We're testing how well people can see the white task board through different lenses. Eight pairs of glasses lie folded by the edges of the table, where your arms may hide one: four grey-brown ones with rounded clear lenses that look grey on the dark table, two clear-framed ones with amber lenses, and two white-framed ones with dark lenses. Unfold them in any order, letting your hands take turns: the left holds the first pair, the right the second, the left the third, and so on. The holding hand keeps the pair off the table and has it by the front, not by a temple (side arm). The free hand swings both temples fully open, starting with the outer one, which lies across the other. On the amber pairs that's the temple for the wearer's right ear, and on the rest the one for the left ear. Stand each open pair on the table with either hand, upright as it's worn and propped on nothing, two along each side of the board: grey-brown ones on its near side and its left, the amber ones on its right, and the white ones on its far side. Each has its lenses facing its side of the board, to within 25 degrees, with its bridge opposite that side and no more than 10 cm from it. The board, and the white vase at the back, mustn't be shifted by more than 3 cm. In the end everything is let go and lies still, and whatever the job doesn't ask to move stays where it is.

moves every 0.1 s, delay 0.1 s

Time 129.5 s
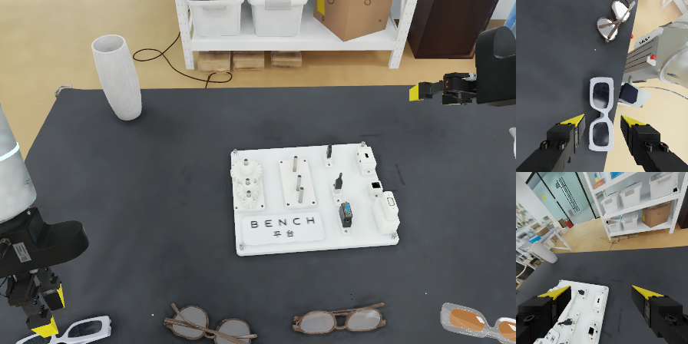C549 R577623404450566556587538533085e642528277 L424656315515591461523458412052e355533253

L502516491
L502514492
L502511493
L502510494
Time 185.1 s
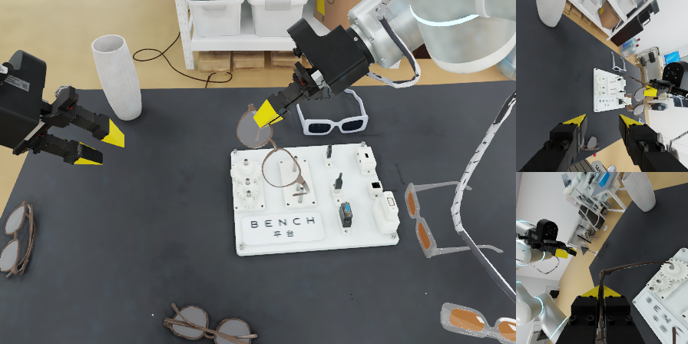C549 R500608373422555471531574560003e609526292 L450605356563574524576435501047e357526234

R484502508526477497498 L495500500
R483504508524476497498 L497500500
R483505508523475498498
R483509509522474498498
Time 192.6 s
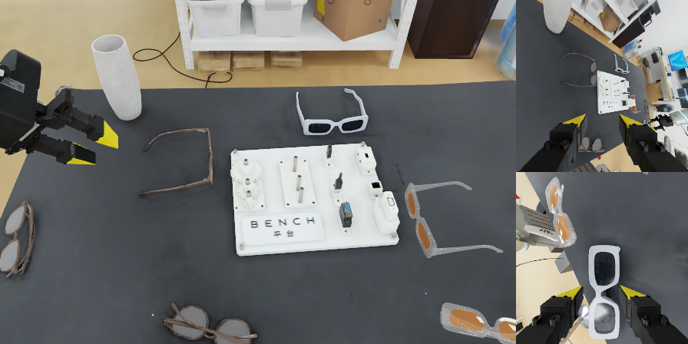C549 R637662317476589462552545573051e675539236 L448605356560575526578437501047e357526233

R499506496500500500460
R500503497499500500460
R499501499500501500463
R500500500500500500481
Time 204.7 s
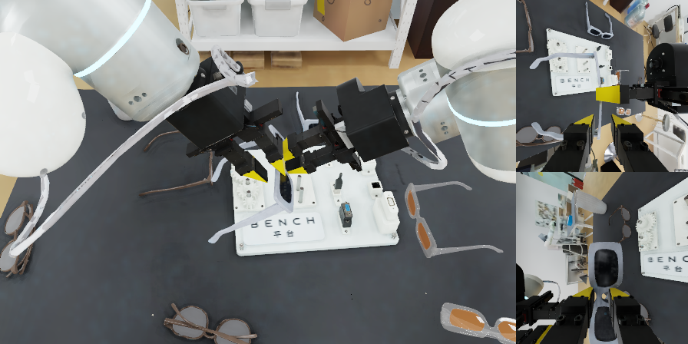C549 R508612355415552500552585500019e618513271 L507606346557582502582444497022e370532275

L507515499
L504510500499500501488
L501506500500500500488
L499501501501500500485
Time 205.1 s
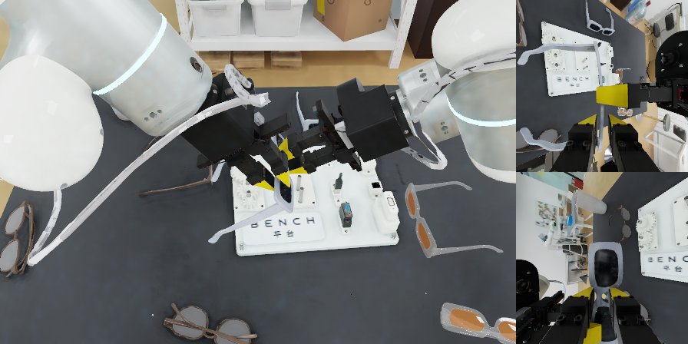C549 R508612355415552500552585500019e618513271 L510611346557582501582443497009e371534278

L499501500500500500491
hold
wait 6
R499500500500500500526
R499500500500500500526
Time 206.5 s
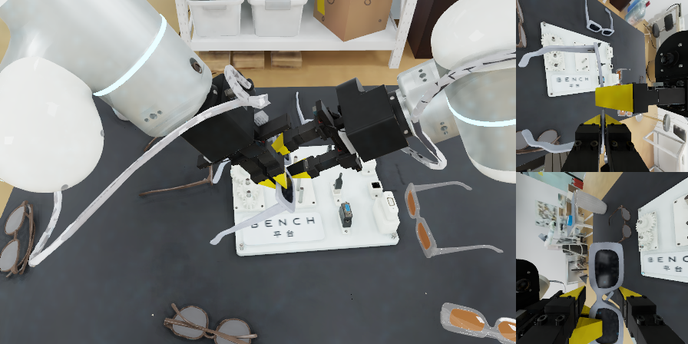C549 R507613355415552500552585500044e619513270 L510611346557582501582443497004e371534278

hold
R512493500
R523486500
R521489493504493496483 L497504510502505502497
R512496484508487491483 L495508519503510504497
R490510473511480485490 L493515537505516506497
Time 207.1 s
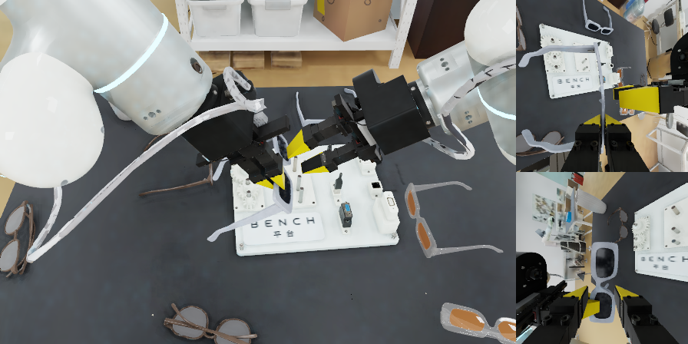C549 R514610353418557496556582507033e622513267 L509612347555584499583445491004e372535280

R475520466513476482500 L491520549507522507497
R466528462514473480500 L489523562508525509497
R464529460514472480500 L489525569510527510497
R464529461515473479500 L490525573511528510497
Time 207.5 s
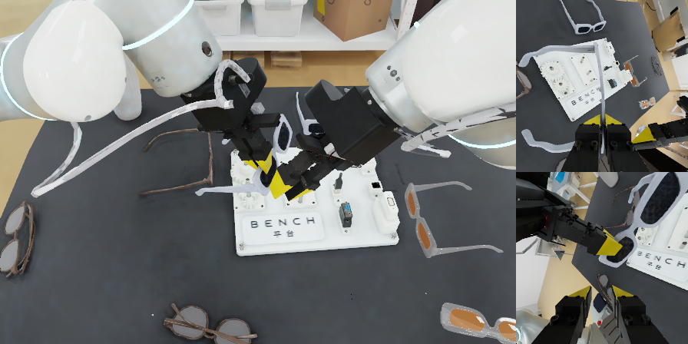C549 R507617342437576485566563541027e610509265 L503622364542590491579459455004e379542292

R465529461515473479500 L491526572510529510497
R465529460515472479500 L492526572510528510497
R466530461514473479500 L492527572511528510497
R466530462514473480500 L493527570511528511497
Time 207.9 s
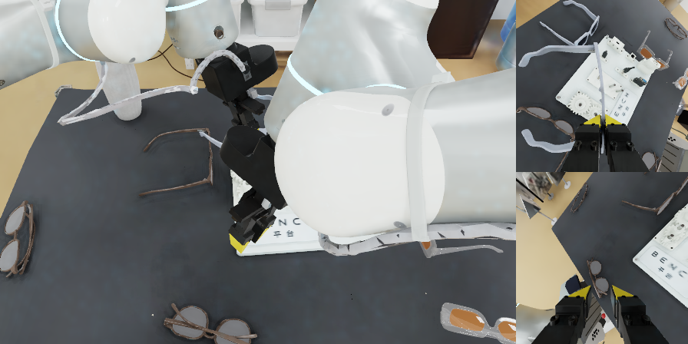C549 R494628329468594485558532575027e588507261 L497633389523597490554479419004e395552307

R467530462515473480500 L493527569510528511497
R473536468512478483500 L494527565510527511497
R478541473509482486500 L494528562510526510497
R490538486505490491500 L497534544507518507497
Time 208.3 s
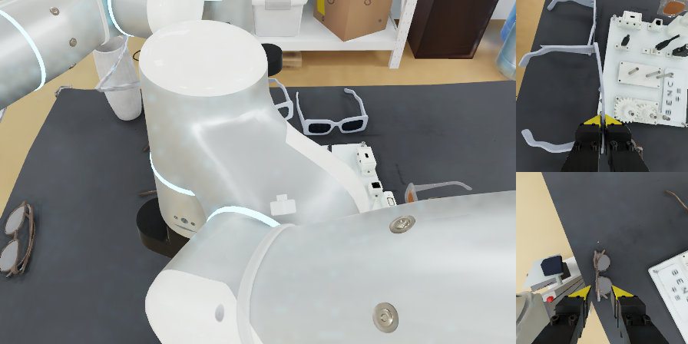C549 R483640317495600497535505594027e566509253 L492644415505600499515498401004e415563316

R496532492502495496500 L500540528504509504497
R500518498 L500536511501504502497
R503509498 L499530503
R501502500 L499519501
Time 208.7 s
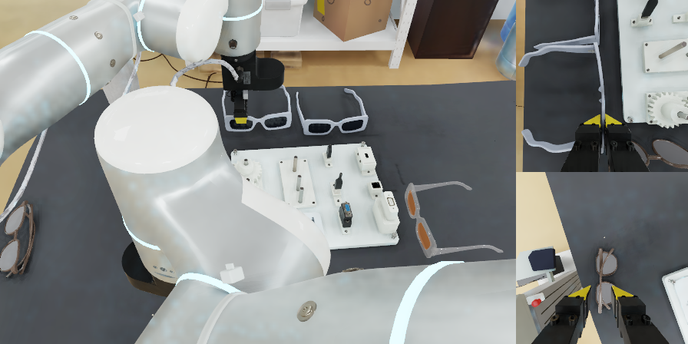C549 R481649314500600499529501596027e556512252 L492656425500600504501504400004e424572320

L499514500
L500508499
L500505499
L501503499
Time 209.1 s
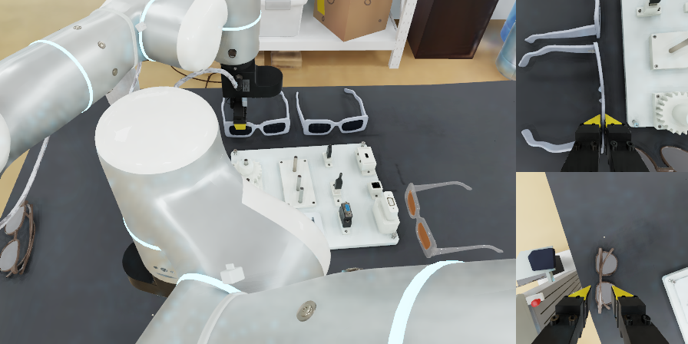C549 R481650315500600499529501596027e556512252 L491660425500600504502504400004e424574321

L501503499
L501502499
L501502499
L500502499
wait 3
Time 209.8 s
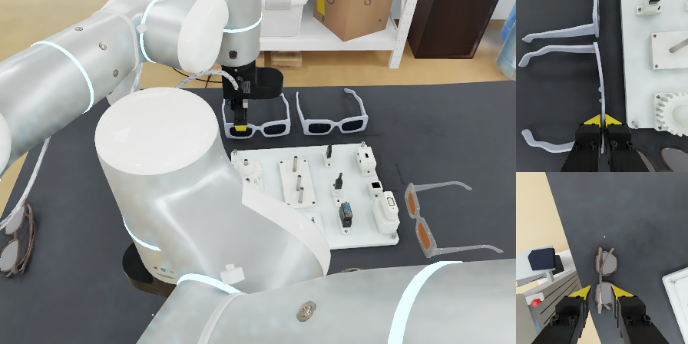C549 R481650315500600499529500596027e556512253 L491661425500600503502503400004e424575321

hold
R500511499500501500500 L500500501500500500517
R500522498501502500500 L500500501500500500517
R503528496 L500488500500500500513
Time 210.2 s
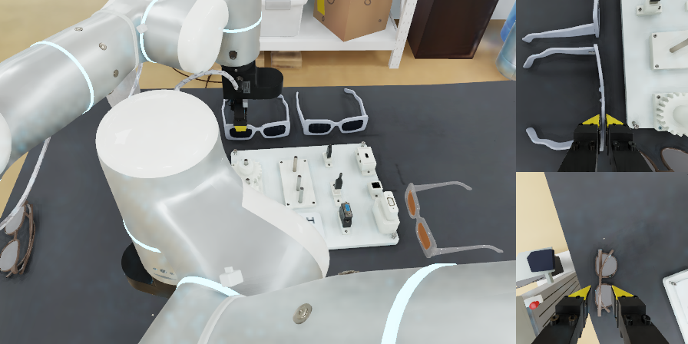C549 R480652315499600500529500596027e555513253 L491661425500600504502504400013e424574321

R504526496 L500477499
R502520498 L501462501
R501516499 L502454502
R501513499 L502448502502500500527
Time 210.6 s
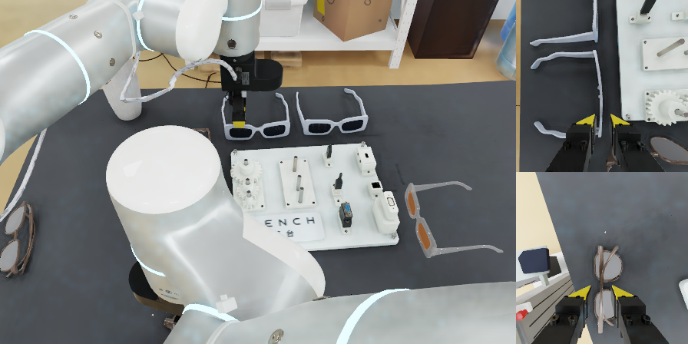C549 R480660314500600501530499596027e550516254 L491653424499600502502502400020e425571320

R501511499 L503445502502500500527
R501507499499501500473 L503454503501500499516
R501503499499501500473 L502465503
R500500500500501500486 L501482502
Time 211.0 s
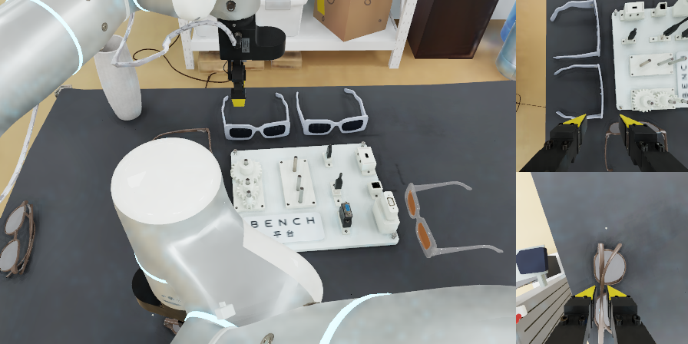C549 R481664314500600500530500595009e548518256 L491636424499600503502503400046e427565317

L502492501
L502496500
L501497500
L502497500
L502497500
L502498500
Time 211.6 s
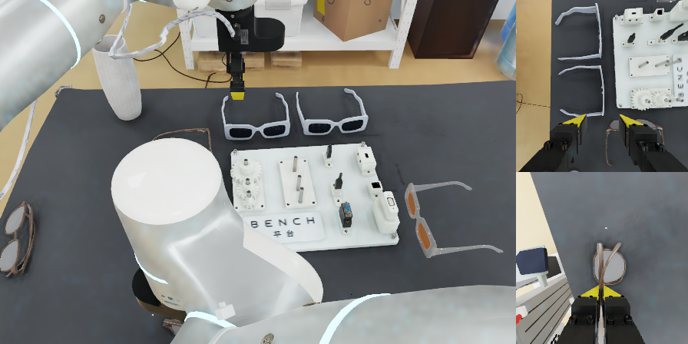C549 R481664314500600500530500595003e548517256 L491634424499600503502503400047e428564317

hold
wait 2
R500488500 L502498493498497497493
R500475500 L503496487495494494493
R500461504498502504498 L502493477490489490500
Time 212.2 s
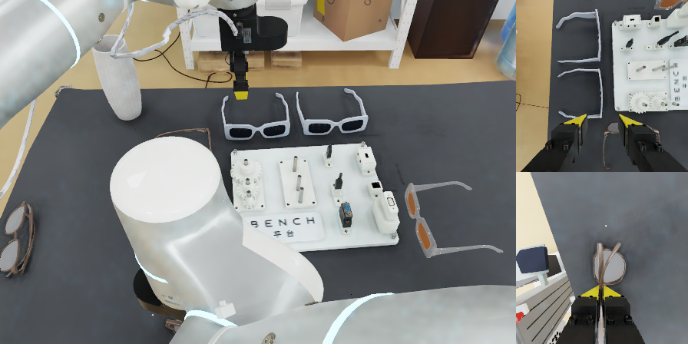C549 R482661313502600499531500595003e552516256 L494632421504600500506500400041e425563317

R502455507497503507498 L501491472486485486500
R512458515491508515498 L501490466484483484500
R521465521486512520498 L501490463483481483500
R531472527482517524498 L501490460483481482500
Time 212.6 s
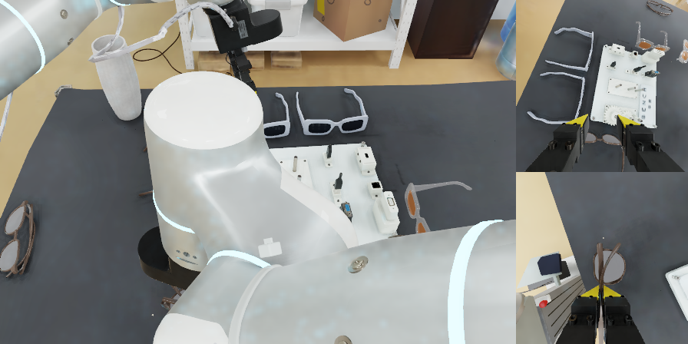C549 R484647316488599492536512593003e567511259 L497628410524596485525479406040e414563316

R533475528481517525498 L501491459483482482500
R534475528480517526498 L500492457482482482500
R533475529480518526498 L501493455482482482500
R533474531481518526498 L501493453482482482500
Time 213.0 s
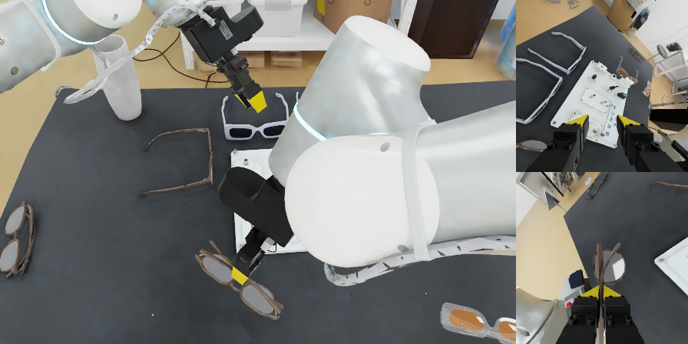C549 R495638325453584474544548576003e598513275 L501621396554580475541449424040e391563312

R533473532481517526498 L502493451481483482500
R533473533481518526498 L504494450481483482500
R534473536481519526498 L505494449482483483500
R536474536482518526498 L505493447481483483500
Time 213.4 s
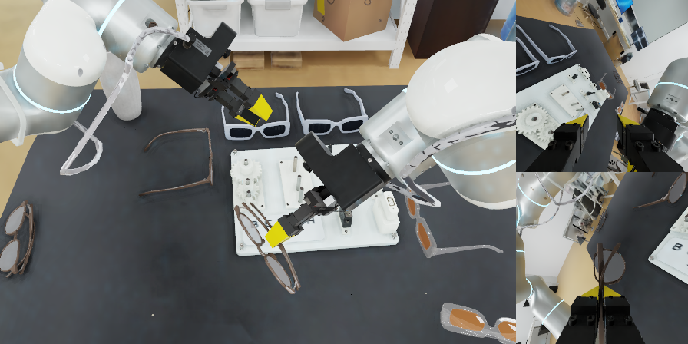C549 R506628334421553469535580549003e626523282 L503616382580556478541422452040e370566303

R538475536482518525498 L507492446481483482500
R539477536482518525498 L509492445482484482500
R539478536482518525498 L511492443482484482500
R536482533483516522498 L522493451485488485500
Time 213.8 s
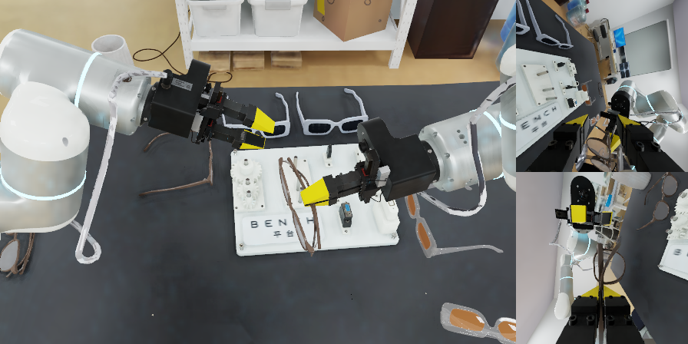C549 R518617345403513480510598519003e644534282 L505612368595530493528405484040e356573294

R534485529485514519498 L533494456488493487500
R525489520490510513498 L534495472494497491500
R518494514493507509498 L529498482497501495500
R509495507497504505498 L515500494
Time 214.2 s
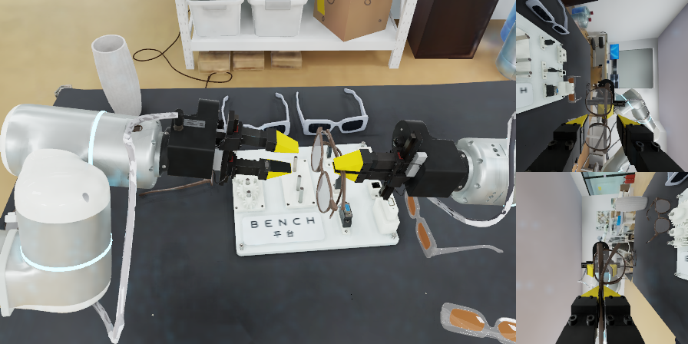C549 R529611354401486498486599500003e653540281 L516610356599515501515401499040e353589296

R504499503 L506500498
R501499501
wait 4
L509502500500499500500
L519504499501498500500
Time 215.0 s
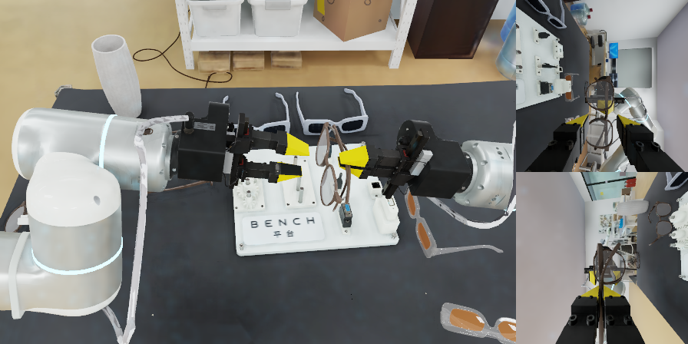C549 R530610355401485499485599499003e654541281 L518611357599515502515401500040e356592299

L523503495501500499488
L521501494500501499488
L515501499500500499493
L513501499
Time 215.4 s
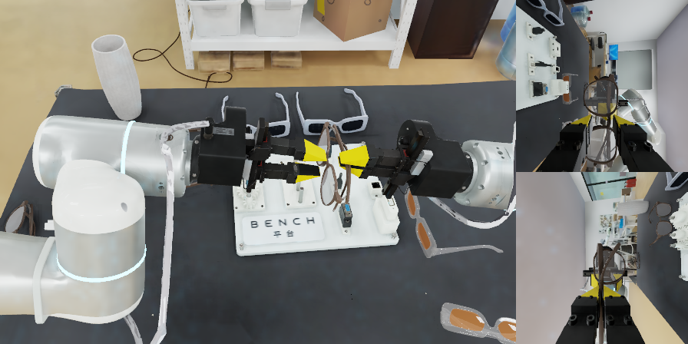C549 R530610355401485499485599500003e655541281 L524612356599515503515401500029e360595303

L508501499501501500491
L504500499501501500491
L500499500501500500475
L500500500500500500479
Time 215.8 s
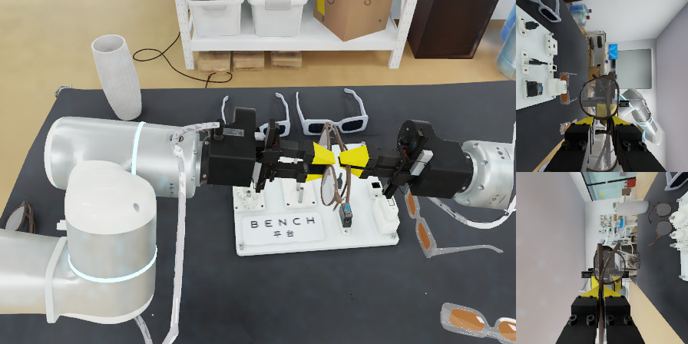C549 R530611355401485499485599499003e655541281 L527612355599514502514401499021e363596305

L500500500500500500481
L500500500500500500482
L500500500500500500482
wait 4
R501499500500500500514
R501499500500500500512
R500500500500500500509
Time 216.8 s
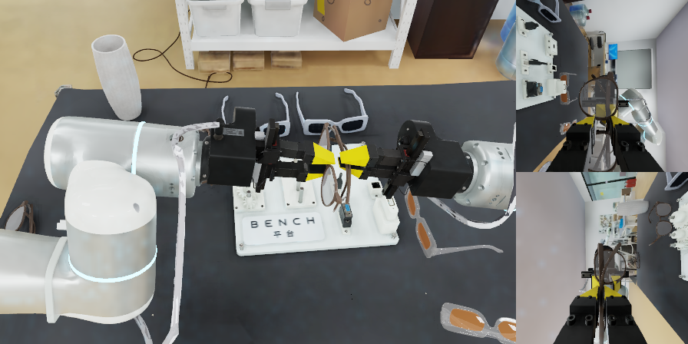C549 R530610355401485499485599500010e655541281 L527612355599514502514401499019e363596305

hold
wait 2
R511502500
R521504500
R527503501500501493500
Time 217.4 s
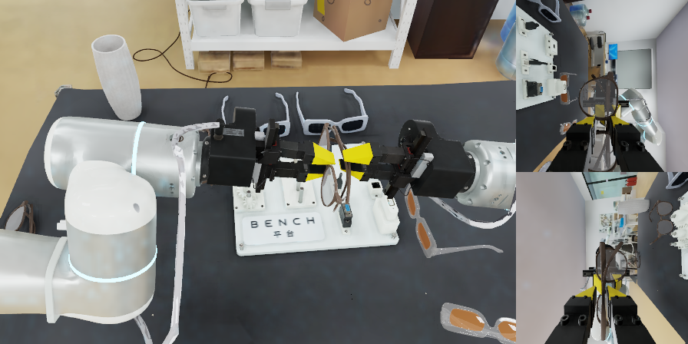C549 R531610355401484498484599500014e655541279 L527612355599514502514401499019e363596305

R526500500500501487500
R510485495502501479533
R497478491502500472533
R486468484504498470520
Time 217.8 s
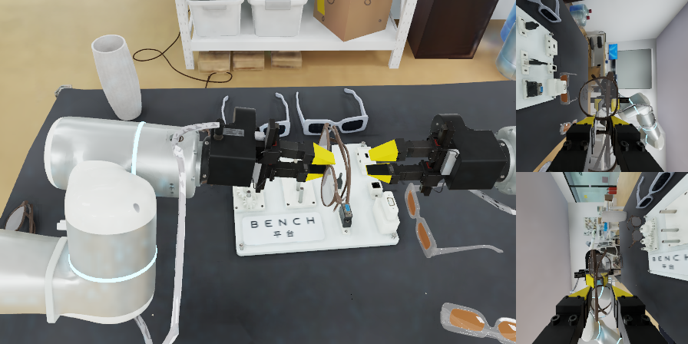C549 R541612356400510501510599496035e658535270 L527612355599514502514401499019e363596305

R484467482504497469500
R482472480504497469500
R482478481504497469500
R482488481502497468500
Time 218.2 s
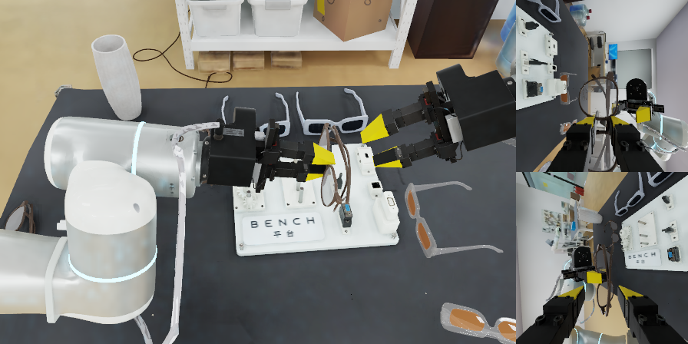C549 R537602352419558501558581496046e653525258 L527612355599514502514401499019e363596305

R482493484502497468500
R481498486502497467500
R480500488502498467500
R481499490502498470500
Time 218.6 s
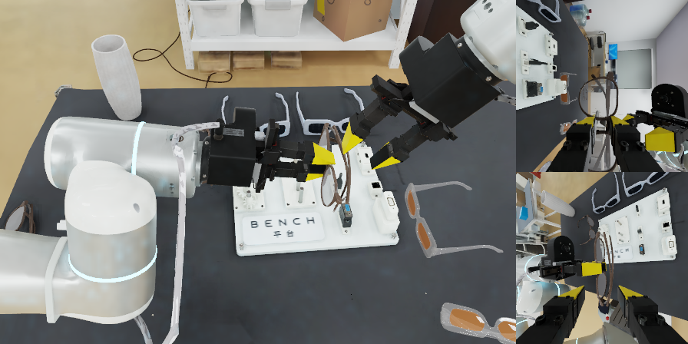C549 R533601348449586500586551496046e645519256 L527612355599514502514401499019e363596305

R482497493502498472500
R485497497501499479500
R486496499501499485500
R494498501501500493500
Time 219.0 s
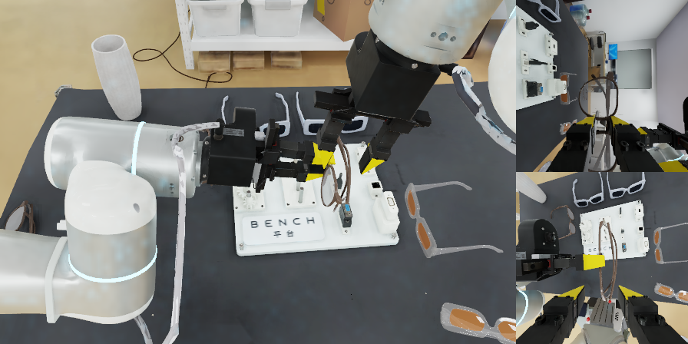C549 R528601344482598500598518497046e630512259 L527612355599514502514401499019e363596305

R496498502
hold
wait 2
R494509500501498499500
R488517498501496499500
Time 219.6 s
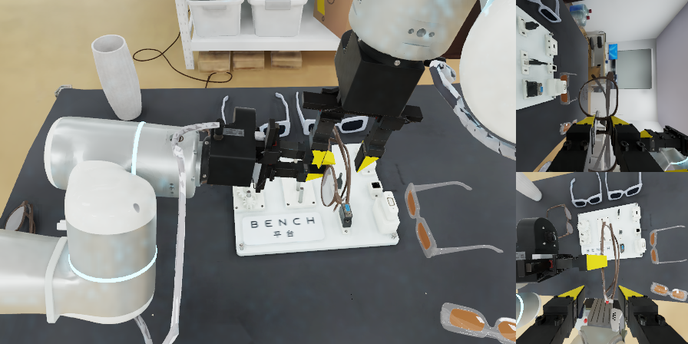C549 R525601345485599502599515498046e625511260 L527612355599514502514401499019e363596305

R489524496500497499500
R493524497
R498520498
R500516498
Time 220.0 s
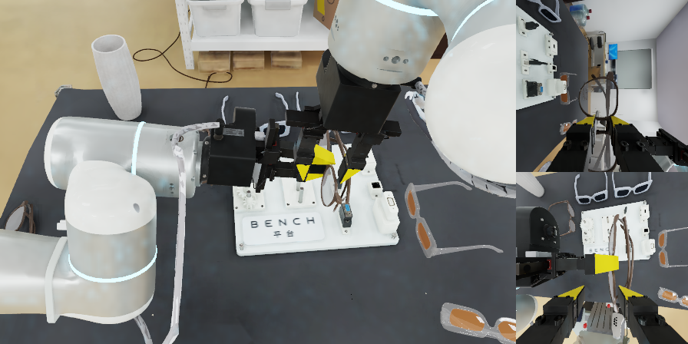C549 R522608344485599502599515501046e622511262 L527612355599514502514401499019e363596305

R506510497
R512506496
R516506493
R517507491
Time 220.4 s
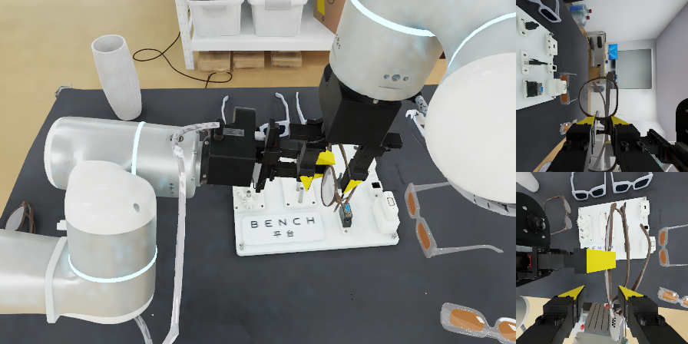C549 R524611343486599502599514501046e623511262 L527612355599514502514401499019e363597305

R517509484
R516509480
R511494487
R507478497
